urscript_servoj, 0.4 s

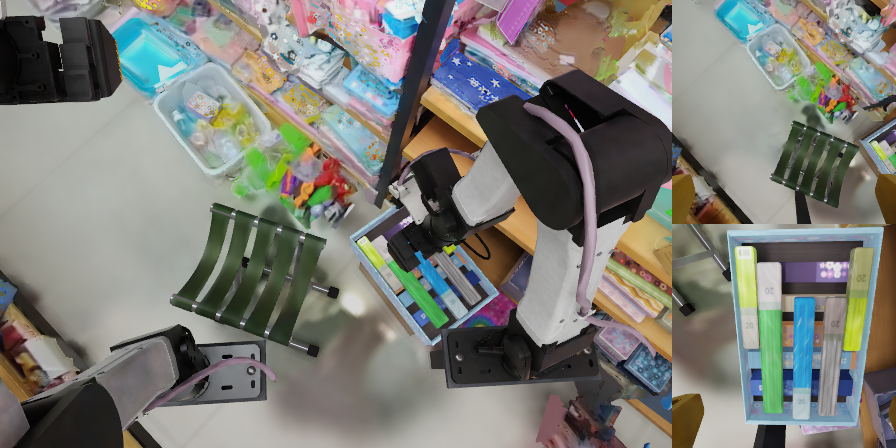R joints 21 117 25 9 -2 -12, 211 -144 -125, 12 8 -99, 54 -84 -1, 94. L joints 14 76 99 -83 7 12, 275 277 326, 52 1 -85, 0 -100 -1, 94. Camera -2 27 704, 28 -2 -96, -6 -100 0
servoj([0.3591, 2.0413, 0.4449, 0.1652, -0.0309, -0.2132]) # right
rq_move(1) # right
servoj([0.2383, 1.3240, 1.7260, -1.4427, 0.1185, 0.2098]) # left
rq_move(1) # left

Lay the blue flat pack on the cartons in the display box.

halt
